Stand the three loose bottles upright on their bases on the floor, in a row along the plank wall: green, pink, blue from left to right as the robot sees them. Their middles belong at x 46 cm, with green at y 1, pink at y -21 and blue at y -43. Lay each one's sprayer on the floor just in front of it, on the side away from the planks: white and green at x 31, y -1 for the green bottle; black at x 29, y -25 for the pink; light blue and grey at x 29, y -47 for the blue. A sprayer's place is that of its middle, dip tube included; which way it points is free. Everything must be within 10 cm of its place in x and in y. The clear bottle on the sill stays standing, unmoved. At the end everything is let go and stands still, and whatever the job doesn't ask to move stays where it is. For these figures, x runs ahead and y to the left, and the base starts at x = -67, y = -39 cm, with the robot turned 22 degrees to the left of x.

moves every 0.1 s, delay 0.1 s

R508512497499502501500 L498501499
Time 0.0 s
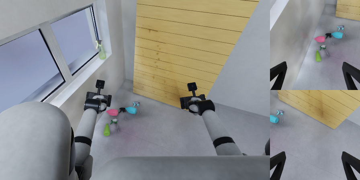C545 R585659385514568572598479501089e574604269 L447655387490565575598520496089e455604269

R517523496499504502500 L498504497
R523531494499506503500 L496506496
R513517498500504502500 L497505496
R510514500500503502500 L497506495499500499500
R514518502501504503500 L497508494
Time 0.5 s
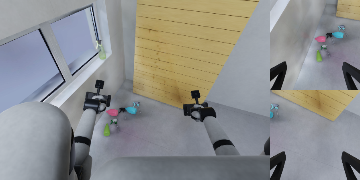C545 R592671381517571568598482495089e573604270 L446655387489565575598520496089e455604269

R521526497499506503500 L496509494
R520526496499505503500 L496509493499500498500
R517525498500505503500 L497509493
R519523501500505503500 L496510493
R511512504500503502500 L499508494
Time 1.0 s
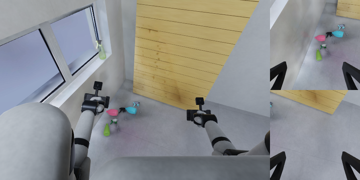C545 R602686377520574565598486486089e571601278 L444657386490566575598519496089e454605268

R510510506501502502500 L494517491500501498500
R513515507502503502500 L489530486499501497500
R514518502501504502500 L488532486
R509520501500503502500 L490536486498501498500
R508521500500502502500 L490538485499501497500
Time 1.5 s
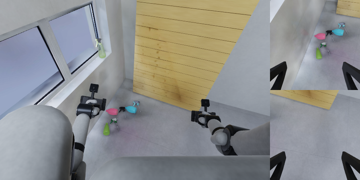C545 R610688377521575563598488481089e573592290 L441659380491566574598517497089e454605262

R512523498500503502500 L486539485499501497500
R513523498500504502500 L486544482
R515522498499504502500 L488543482499501498500
R516522498499504502500 L486543482499501497500
R512515500500503502500 L490534485
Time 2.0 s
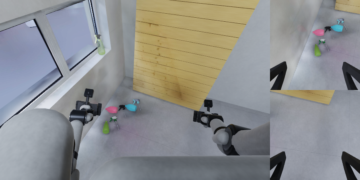C545 R612689373523577560596491475089e572592288 L433664375496567574599513494089e448606258

R512517499500503502500 L490532486
R513519498500503502500 L490534485500501498500
R515520498500503502500 L486538482
R516523496499504502500 L487541480499502498500
R515524496500504502500 L488541481499502498500
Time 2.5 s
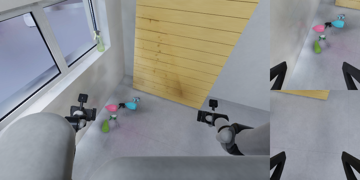C546 R621687369523578558596493472089e578590286 L431667365497567574599511494089e450605250

R516524497500504502500 L485542479499502498500
R512519497500503502500 L491533484
R513518498500503502500 L490534483
R513520497500503502500 L489534483500502498500
R515522496500504502500 L486536481
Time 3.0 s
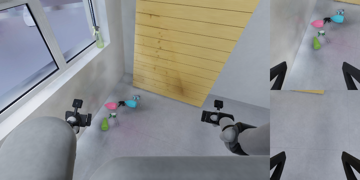C545 R627681369524580555594495466089e579585289 L425664362501567575599509490089e447600248

R516526494499504502500 L486540478498502499500
R516527494499504502500 L488541477499503499500
R517527494499504502500 L485541477
R513519497500503502500 L491533482499501499500
R513521496500503502500 L492533482499502498500
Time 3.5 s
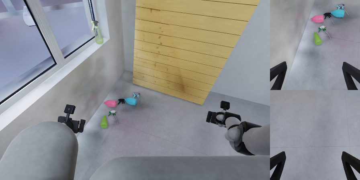C546 R631685364525582552592496461089e580588288 L416671353504567574599508487089e442604242

R514523495500504502500 L489533480499503498500
R517527493499504502500 L484536478499503500500
R517530489499504502500 L487541475499503499500
R512521494499503502500 L494530482
R512523494499503502500 L491530481499502500500
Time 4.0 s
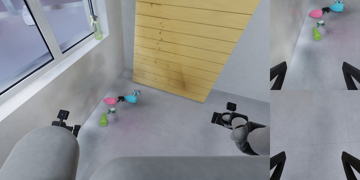C546 R639686362526583549590498456089e585588289 L412674348508567574598507483089e441604239

R514524492500504502500 L490532480499504500500
R513519496500503501500 L491526484
R508512498 L496520488
R508517496500502502500 L496522485499502499500
R513522490500504502500 L491527480500504499500
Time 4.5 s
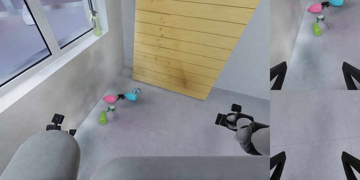C546 R641683356527585546587499451089e584585286 L406671341511567574597507479089e437600233

R513521492499503501500 L492525482
R514525492499503502500 L493532479498503499500
R509518495 L496522486
R513523491499503501500 L492524483499503500500
R512527486499503501500 L492529479499504500500
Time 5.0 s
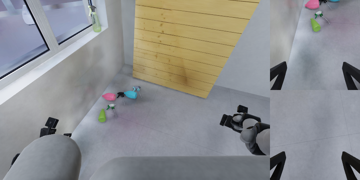C545 R648684354527586544585500447089e588586286 L404671337515567573596507474089e436600231

R510523491499502502500 L495525483499503500500
R511527488498503502500 L494527481498503500500
R508518493 L496520487499503500500
R512522490499503501500 L494524483499504500500
R514528484499504502500 L494526480499505500500
